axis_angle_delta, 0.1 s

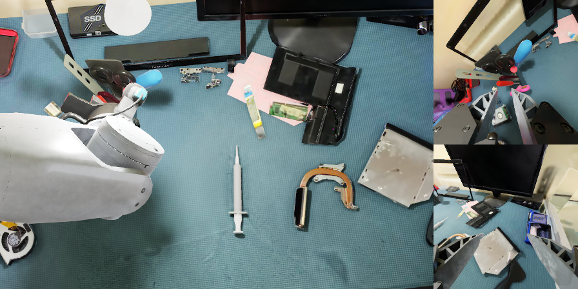R 350 -400 155, 74 32 -59, 38 -93 -2, 78. L 395 170 185, 53 24 -81, -34 -81 -47, 24. Camera 152 -7 958, 25 1 -97, 2 -100 0

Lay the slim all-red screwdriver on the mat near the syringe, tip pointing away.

left position: -0.1 1.6 -1.0; rotation: -0.54 -0.59 0.60 19.1; gripper: 2.3
